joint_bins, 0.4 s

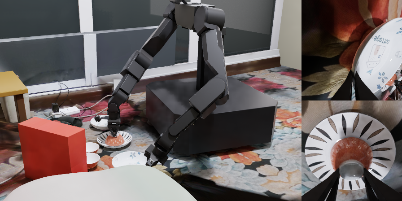R joints -43 -8 79 -25 -91 -44 40, 553 -14 65, 0 0 -100, -26 -97 0, 45. L joints 12 -39 -36 52 106 11 -32, 478 381 60, 39 -33 -86, 66 -55 51, 4. Torso joints 328. Base. Camera 885 1715 895, -28 -90 -34, -95 30 0

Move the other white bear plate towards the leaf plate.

128 128 128 128 128 128 128 0 127 126 130 130 129 127 128 0 128 128 128 128
